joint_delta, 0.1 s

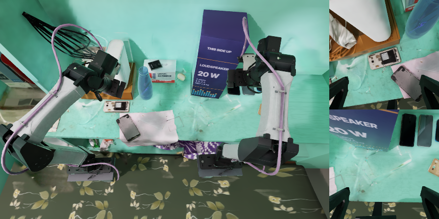R joints -13 75 90 -80 -5 -11, 270 -360 304, 44 -2 -90, -2 -100 1, 90. L joints -32 78 80 -66 -17 -9, 291 187 263, 51 2 -86, -28 -94 -19, 90. Camera -156 -25 875, 47 -3 -88, -3 -100 1

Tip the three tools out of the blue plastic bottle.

L443530493543433448500
